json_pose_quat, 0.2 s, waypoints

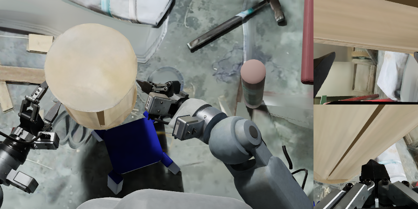R 361 98 355, 47 72 -51, 84 -19 51, 0. L 320 292 359, 90 -37 -25, -29 -7 -95, 101. Camera 106 31 1441, 18 2 -98, 10 -99 0
{"right": {"position": [0.361, 0.098, 0.355], "rotation": [0.088, -0.599, -0.631, -0.485], "gripper": 0.000}, "left": {"position": [0.320, 0.292, 0.359], "rotation": [0.293, -0.497, 0.614, -0.539], "gripper": 0.101}}

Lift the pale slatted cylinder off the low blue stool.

{"right": {"position": [0.379, 0.126, 0.360], "rotation": [0.104, -0.585, -0.633, -0.497]}, "left": {"position": [0.345, 0.295, 0.361], "rotation": [0.287, -0.487, 0.616, -0.549]}}
